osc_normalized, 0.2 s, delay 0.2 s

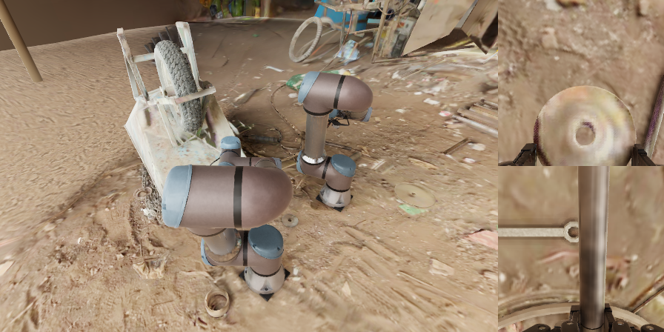R 294 -529 133, 33 10 -94, -31 95 0, 23. L 282 158 106, 1 0 -100, 51 86 0, 85. Camera -299 685 874, 55 -59 -59, -74 -68 -1

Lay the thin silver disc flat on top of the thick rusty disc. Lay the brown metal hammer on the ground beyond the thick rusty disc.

[0.000, 0.000, 0.000, 0.000, 0.000, 0.000, 1.00, -0.126, -0.128, -0.044, -0.001, -0.002, -0.035, -0.71]
